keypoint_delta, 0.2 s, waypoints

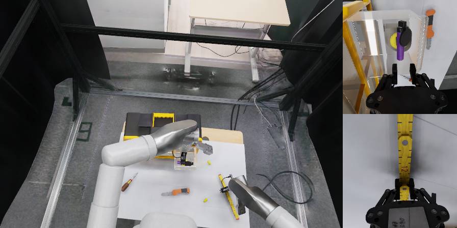R 341 1317 244, -3 100 9, -95 0 -30, 15. L 79 1114 359, -4 100 -9, -3 -9 -100, 23. Camera 1346, 2 87 49, 100 -2 0

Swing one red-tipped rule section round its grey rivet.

R500490501485500496515500505 L501500499499501506499500497
